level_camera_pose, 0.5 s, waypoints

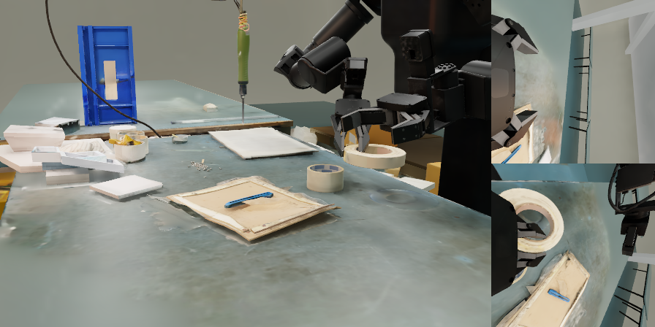R 236 237 1078, -12 71 -69, -99 -1 16, 33. L 182 145 779, -83 25 -49, -51 -1 86, 107. Camera 346, 0 24 97, 100 0 0
R559559520488571431401499516033 L546536445417525451449499586107

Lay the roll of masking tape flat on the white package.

R538559563477571433406500533000
